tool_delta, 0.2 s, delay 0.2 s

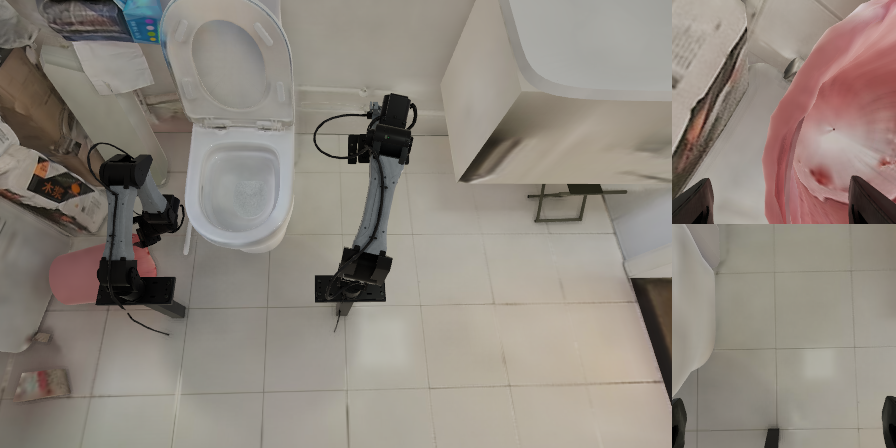R 139 818 538, -1 87 49, 100 0 2, 98. L -671 1330 494, -88 48 -6, 32 49 -81, 67. Camera 1505, 5 92 38, 100 -5 0

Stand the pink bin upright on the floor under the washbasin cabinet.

R500500500 L487492542502496495499
